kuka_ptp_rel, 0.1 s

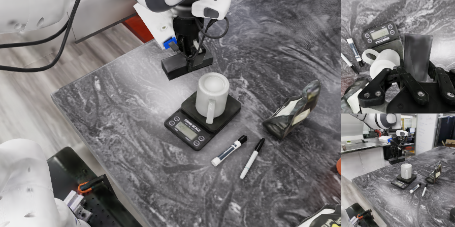R joints -23 -15 27 -126 7 113 18, 481 52 162, 1 -2 -100, 31 95 -1, 48. Camera 45 -351 779, 39 42 -82, 72 -69 0

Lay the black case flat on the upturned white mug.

PTP_REL {A1 -0.46, A2 0.53, A3 -0.93, A4 0.46, A5 -0.42, A6 0.04, A7 -1.17}
GRIP(8.0)
